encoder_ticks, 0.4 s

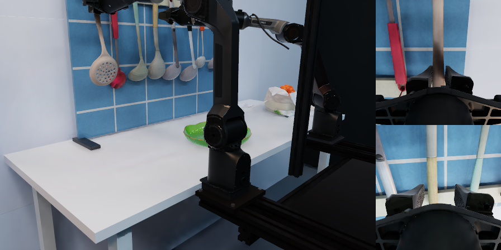R joints 47 117 -118 -87 40 87, 495 31 442, 99 12 5, -13 99 3, 46. L joints 5 96 -98 -21 16 19, 533 300 451, 99 -3 -16, 3 100 0, 23. Camera -402 839 358, 67 -69 -27, -72 -70 1
2580,3384,704,1058,2498,3034,46,2100,3145,931,1804,2235,2270,23

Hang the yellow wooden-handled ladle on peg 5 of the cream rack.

2580,3386,706,1059,2502,3033,46,2098,3170,922,1792,2223,2277,0
